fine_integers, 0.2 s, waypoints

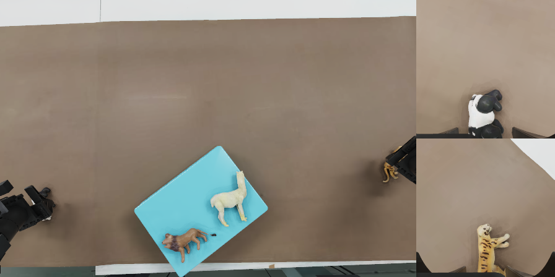R 435 -552 48, 39 -32 -86, -64 -77 -1, 55. L 325 527 43, 45 18 -87, 38 -92 0, 74. Camera 409 8 865, 14 1 -99, -2 -100 -1
43494,-55175,4802,27078,-9767,7328,5466,32460,52655,4327,-28947,-5724,-7490,7400

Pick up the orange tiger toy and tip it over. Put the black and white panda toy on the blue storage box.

44134,-55706,2839,27202,-9367,7324,5413,33312,53068,2498,-28968,-5610,-7599,7384
